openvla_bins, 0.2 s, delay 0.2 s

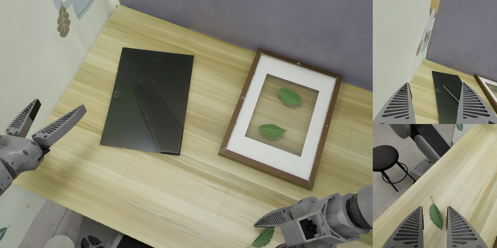R 177 256 741, -46 45 77, -28 -89 35, 57. L -283 -37 737, 36 -65 67, 92 12 -38, 119. Camera 831, 0 -36 -93

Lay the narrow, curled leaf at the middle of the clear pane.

128 129 128 127 128 128 123 128 128 128 128 128 128 252
